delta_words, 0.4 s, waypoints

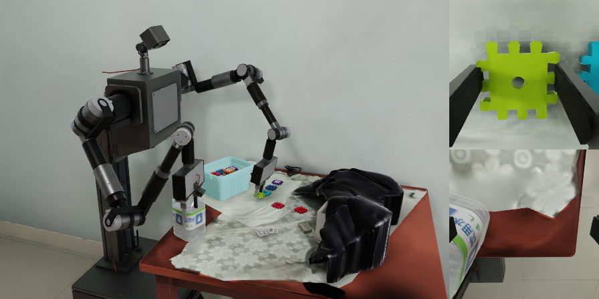R -117 702 1312, 1 100 1, -36 1 -93, 82. L 152 844 1748, -18 98 11, 51 0 86, 43. Camera 881, 0 34 94, 100 0 0

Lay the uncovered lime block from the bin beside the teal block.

R right 1 up 1 tipaway 0 L left 1 down 17 tipaway 0 close 7
